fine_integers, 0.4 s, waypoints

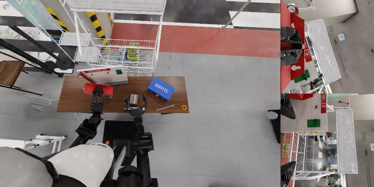R 406 -207 246, 98 20 1, 20 -98 0, 98. L 428 40 274, 92 -10 37, 1 -95 -30, 12. Camera 240 -253 854, 26 0 -97, 2 -100 0
40650,-20677,24589,-20999,-2086,-21274,9780,42814,3959,27394,-16264,3622,-24519,1217

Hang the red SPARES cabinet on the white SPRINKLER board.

40650,-20676,24589,-20999,-2086,-21274,9780,46790,4287,27201,-17383,1169,-24337,0
